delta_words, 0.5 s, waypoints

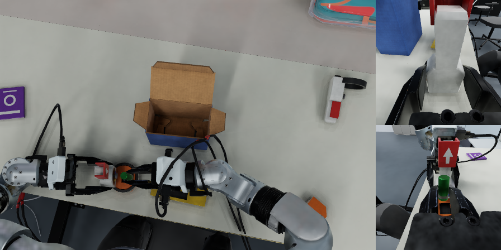R -108 813 103, -97 24 2, 2 0 100, 13. L -165 857 110, 98 19 0, 1 -1 -100, 42. Camera 899, 0 97 25, 100 0 0

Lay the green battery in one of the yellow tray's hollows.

R right 52 down 10 near 22 tipnear 4 cw 5 tipright 35 close 7 L right 0 close 14
